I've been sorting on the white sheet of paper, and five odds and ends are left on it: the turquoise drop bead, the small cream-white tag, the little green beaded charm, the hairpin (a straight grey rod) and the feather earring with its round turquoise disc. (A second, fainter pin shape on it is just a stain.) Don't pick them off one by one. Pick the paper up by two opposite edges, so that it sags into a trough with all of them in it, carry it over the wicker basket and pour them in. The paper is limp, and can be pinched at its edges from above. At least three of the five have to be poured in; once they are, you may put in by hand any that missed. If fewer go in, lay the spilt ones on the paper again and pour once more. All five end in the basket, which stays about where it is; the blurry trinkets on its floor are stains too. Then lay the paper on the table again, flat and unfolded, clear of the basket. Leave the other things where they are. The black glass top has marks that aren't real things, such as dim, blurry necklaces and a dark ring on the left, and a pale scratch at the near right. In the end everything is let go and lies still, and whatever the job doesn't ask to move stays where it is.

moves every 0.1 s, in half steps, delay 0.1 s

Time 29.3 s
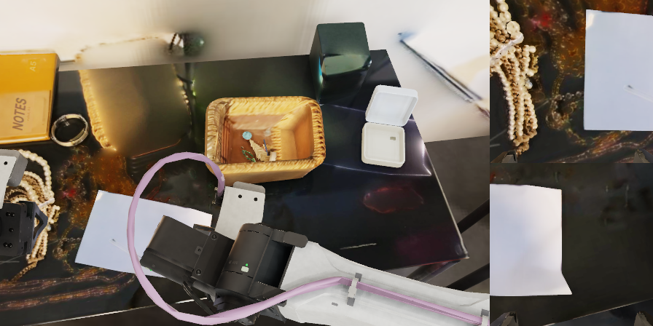C563 R503668304493587548598514489048 L433668312518588543598486487050

hold
hold
hold
hold
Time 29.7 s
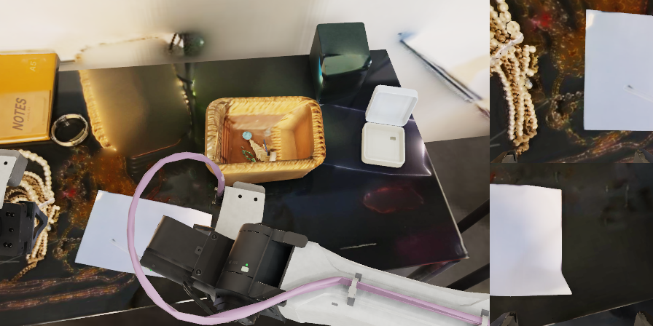C563 R503668304493587548598514489048 L433668312518588543598486487050

hold
hold
hold
hold
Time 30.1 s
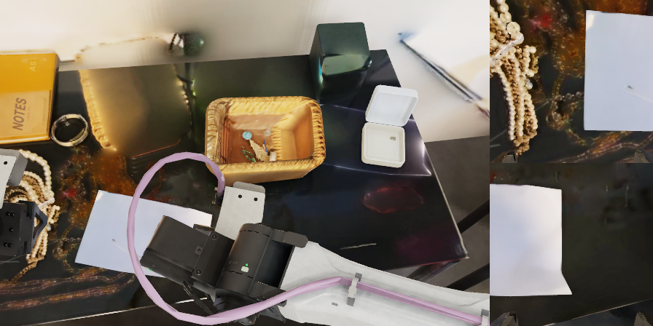C563 R503668304493587548598514489048 L433668313518588543598486487050

done
